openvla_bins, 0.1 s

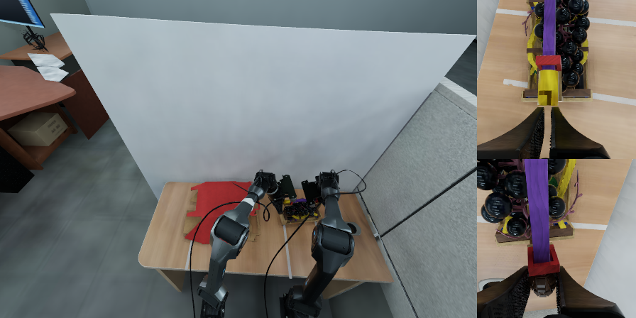R 388 187 914, 22 50 84, -10 -84 53, 24. L 193 197 893, 41 54 74, 12 77 -63, 9. Camera 924, 3 -69 -72

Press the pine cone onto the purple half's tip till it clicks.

129 129 128 128 128 128 0 128 128 128 128 128 128 22
